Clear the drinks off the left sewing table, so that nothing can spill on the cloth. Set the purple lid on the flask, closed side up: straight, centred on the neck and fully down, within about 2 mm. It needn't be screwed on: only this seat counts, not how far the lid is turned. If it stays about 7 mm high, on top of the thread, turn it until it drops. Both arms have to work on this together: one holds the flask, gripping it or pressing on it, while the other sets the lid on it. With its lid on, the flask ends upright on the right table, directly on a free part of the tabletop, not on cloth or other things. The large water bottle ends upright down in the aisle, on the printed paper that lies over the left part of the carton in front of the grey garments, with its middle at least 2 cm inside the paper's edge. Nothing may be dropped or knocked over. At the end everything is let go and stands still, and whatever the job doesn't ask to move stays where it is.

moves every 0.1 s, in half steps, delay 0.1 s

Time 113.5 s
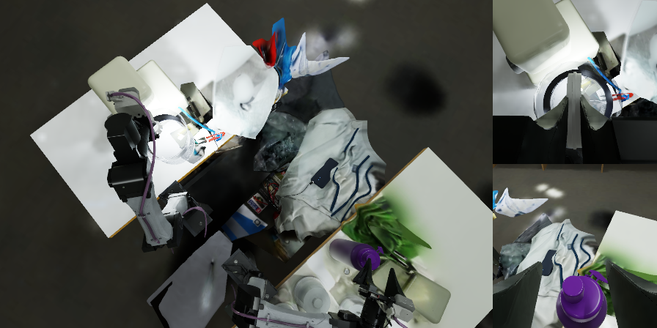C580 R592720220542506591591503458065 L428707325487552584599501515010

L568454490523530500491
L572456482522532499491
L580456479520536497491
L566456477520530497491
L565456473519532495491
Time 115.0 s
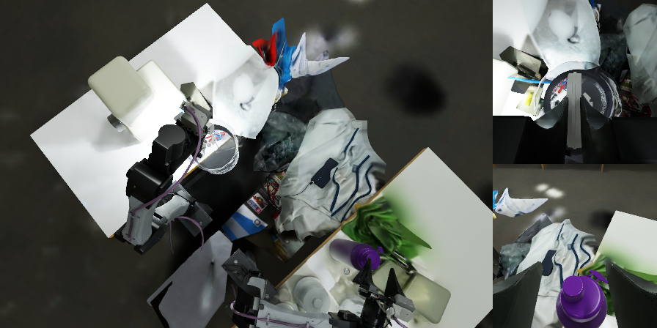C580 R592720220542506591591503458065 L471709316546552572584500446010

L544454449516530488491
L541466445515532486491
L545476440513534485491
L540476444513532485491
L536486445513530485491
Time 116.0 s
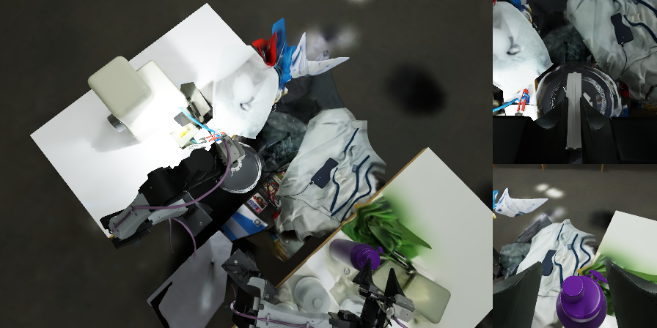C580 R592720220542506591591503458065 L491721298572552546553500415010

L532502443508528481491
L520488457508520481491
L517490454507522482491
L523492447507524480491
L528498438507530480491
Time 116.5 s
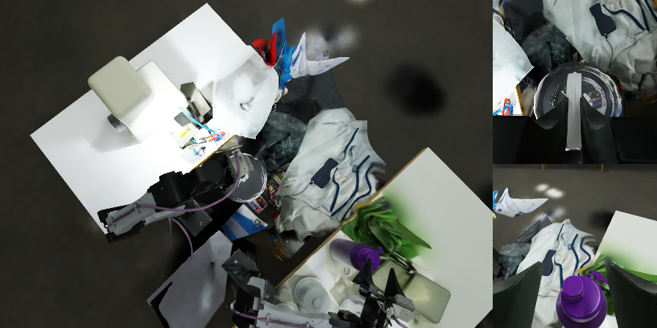C580 R592720220542506591591503458065 L498732288579552532537500407010

L519484453505522481491
L516486452505522481491
L519488443504524479491
L523494432504530479491
L515482451504522479491
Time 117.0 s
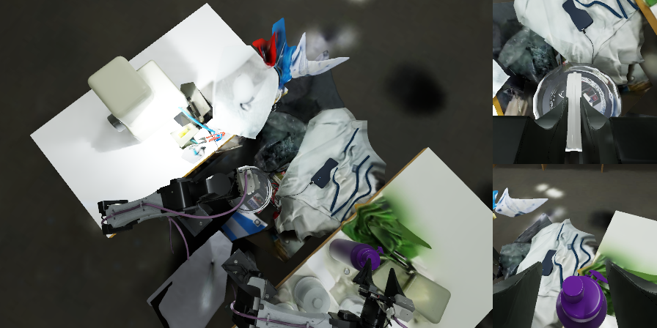C580 R592720220542506591591503458065 L503741279583552519522500402010

L513484452503520480491
L514484443501524479491
L518490431500528477491
L513478447501522479491
L509484450500520480491
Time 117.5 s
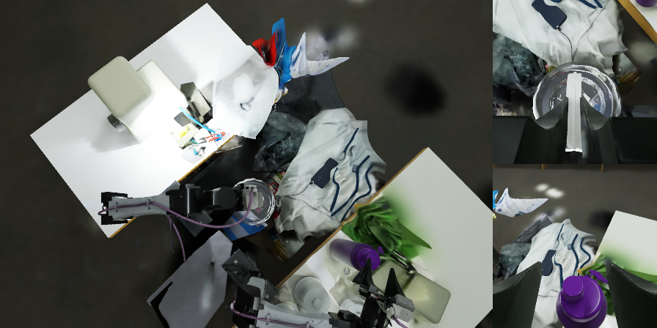C580 R592720220542506591591503458065 L506752268585552505506500400010

L510490447499520478491
L512498440499524478491
L509510455499518478491
L505520471497512480491
L504522479497508480491
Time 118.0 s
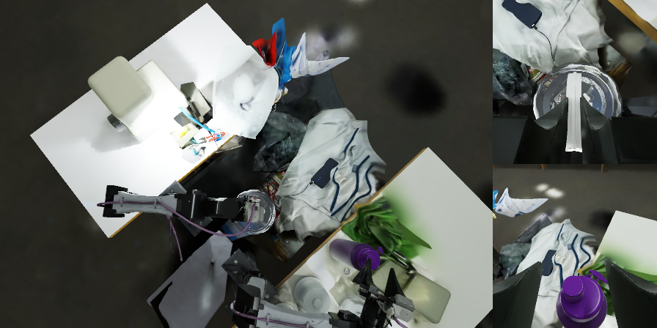C580 R592720220542506591591503458065 L508765259585552494493500400010

L507494482498506481491
L509492485497504480491
L514496489497504477491
L513504490497502477491
L511494491498502481491
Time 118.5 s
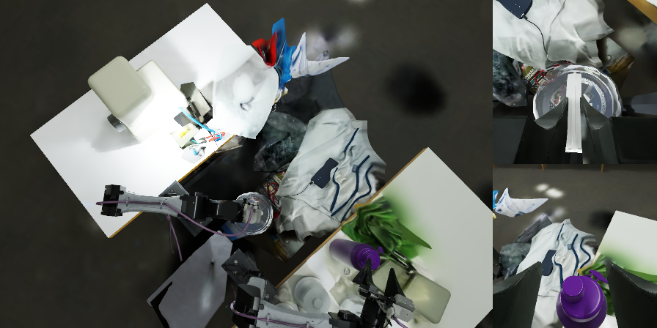C580 R592720220542506591591503458065 L507779258585551493491500400010

L511486491498502481491
L517474492499502478491
L520468490497502477491
L515476491497502482491
L511482491497502487491
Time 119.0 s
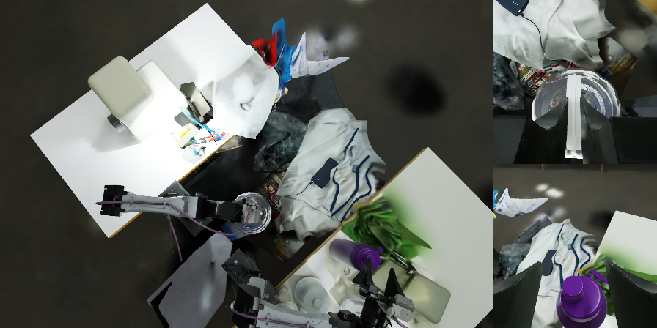C580 R592720220542506591591503458065 L507786257587548492491500400010

L508488491498504491491
L507488492500502493491
L505494494500502493491
L505500494
L502506493
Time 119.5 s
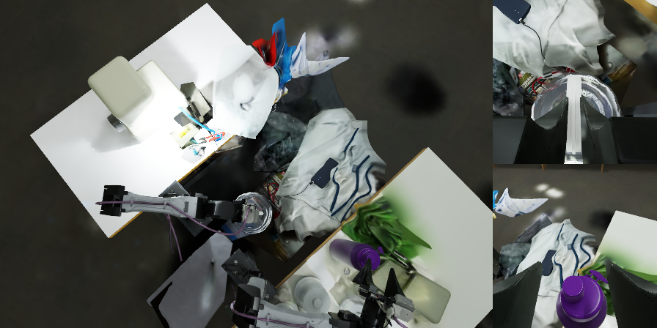C580 R592720220542506591591503458065 L508785257590543492491500400010

L502504493
L501502494
L498504494
L498504494
L498502494
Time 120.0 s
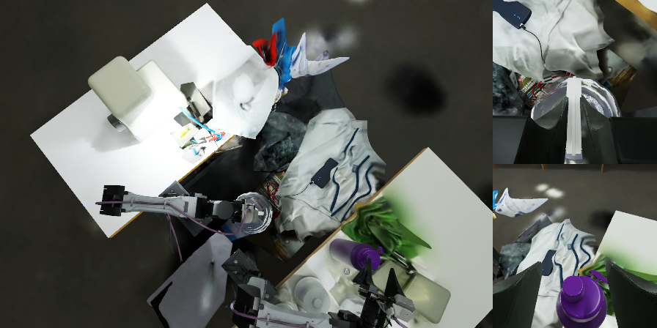C580 R592720220542506591591503458065 L509785257591541492491500400010

L498502494
L500502493
L498502494
L499502496
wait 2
L499502498500500503540
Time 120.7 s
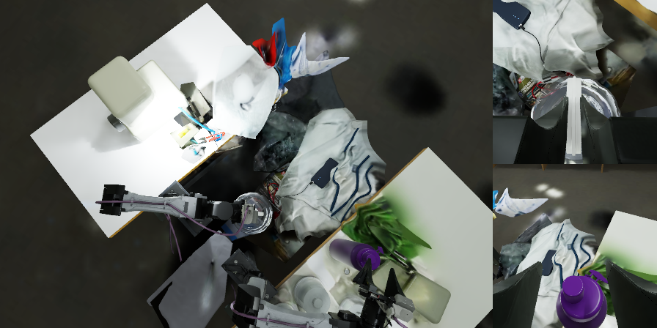C580 R592720220542506591591503458065 L509785257591541492491500400010

L500502500500500503540
L502498499500500500536
L503490500499500498509
L503486500499500498505
L503484500
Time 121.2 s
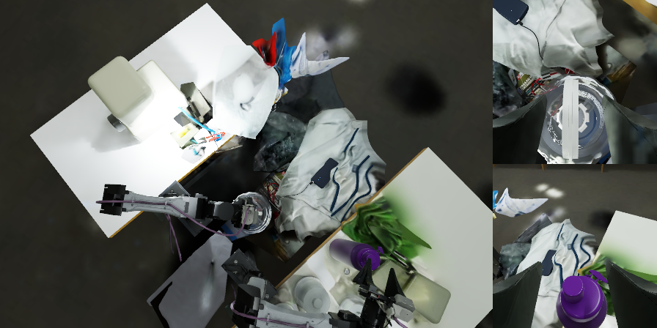C580 R592720220542506591591503458065 L508787256589544491490500400056

L506464501
L507444500498500494500
L508408501497500490500
L507384500499500488500
L496368501497500487500
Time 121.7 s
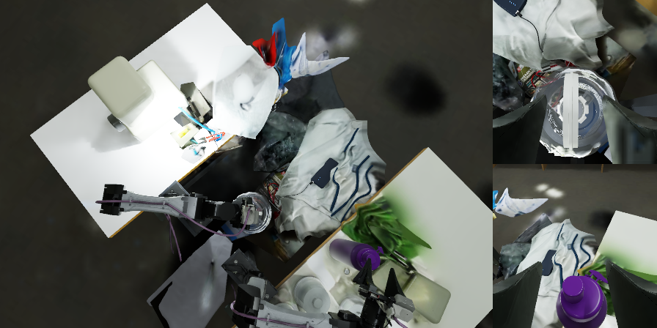C580 R592720220542506591591503458065 L506784257587549492490500400056

L487358503499500486500
L485378504499500486500
L490400503499500486500
L497436502499500488500
L501460502498500491500
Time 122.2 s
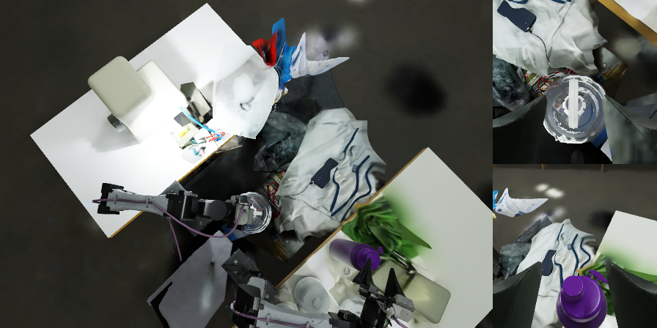C580 R592720220542506591591503458065 L503764257589545491490500400056

L501468502500500493500
L503470500500500493500
L503468500498500491500
L504468502498500491500
L503474500500500493500
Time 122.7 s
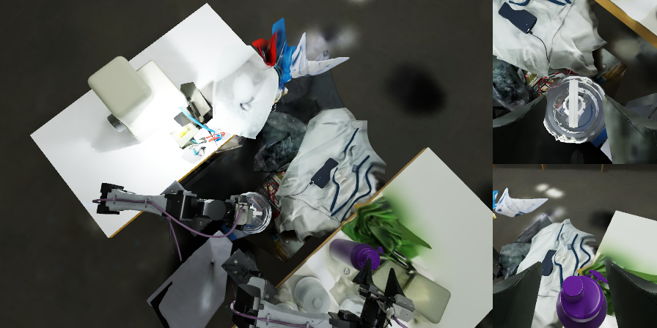C580 R592720220542506591591503458065 L503763257589545491490500401056

L500484500
L500492500
hold
hold
hold
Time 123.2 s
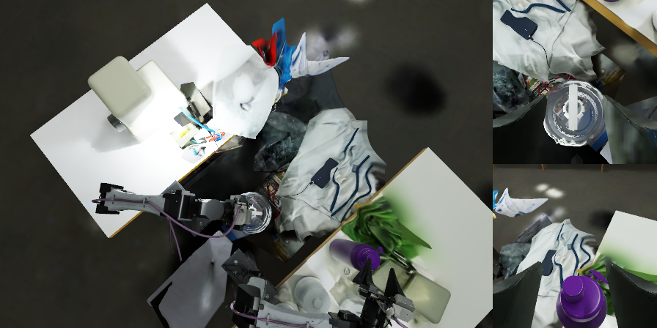C580 R592720220542506591591503458065 L503760257590542491490500401056

hold
hold
hold
hold
hold
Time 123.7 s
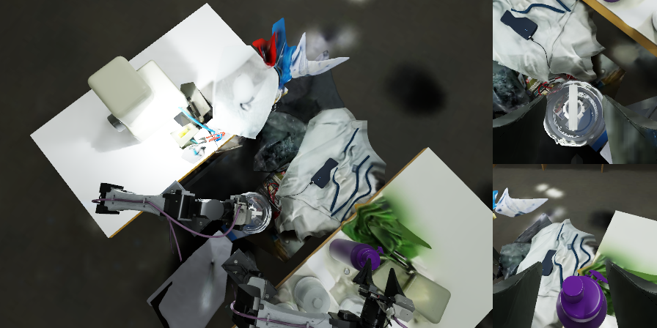C580 R592720220542506591591503458065 L503760257590542491490500401056

hold
hold
hold
hold
hold
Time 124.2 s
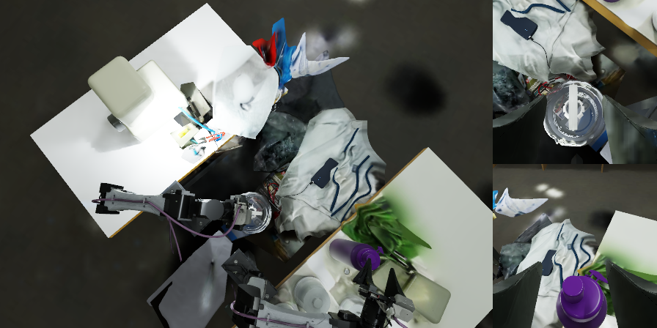C580 R592720220542506591591503458065 L503760257590542491490500401056

done
